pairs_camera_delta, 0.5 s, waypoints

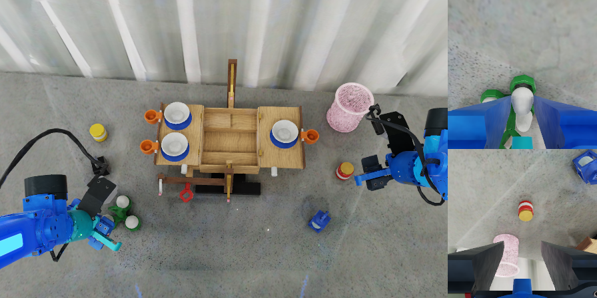R 303 35 708, -12 1 99, -97 22 -12, 48. L -257 156 767, 19 13 97, -85 -48 23, 27. Camera 802, 1 -42 -91

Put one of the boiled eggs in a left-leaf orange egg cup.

R: rotation rx=+0.0 ry=+0.0 rz=+0.1 grip=+1 | L: position x=-20 y=-32 z=-43 rotation rx=-0.3 ry=+0.0 rz=-0.1 grip=-5
